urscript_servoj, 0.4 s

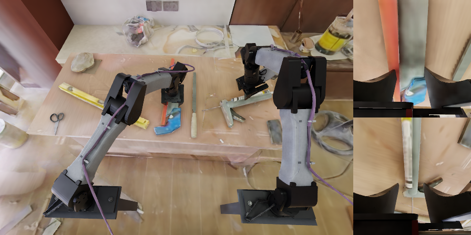R joints 3 147 117 -55 21 75, 496 -315 96, 10 -35 -93, -96 -29 1, 60. L joints -30 163 130 -41 -10 -29, 478 46 19, 32 1 -95, 0 -100 -2, 63. Camera -29 2 759, 49 2 -87, 2 -100 -1
servoj([0.0520, 2.5617, 2.0422, -0.9650, 0.3683, 1.3043]) # right
rq_move(79) # right
servoj([-0.5285, 2.8465, 2.2687, -0.7206, -0.1753, -0.5034]) # left
rq_move(70) # left

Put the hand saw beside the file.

servoj([0.0520, 2.5617, 2.0403, -0.9650, 0.3683, 1.3043]) # right
rq_move(78) # right
servoj([-0.5275, 2.8500, 2.2606, -0.6773, -0.1924, -0.5233]) # left
rq_move(191) # left
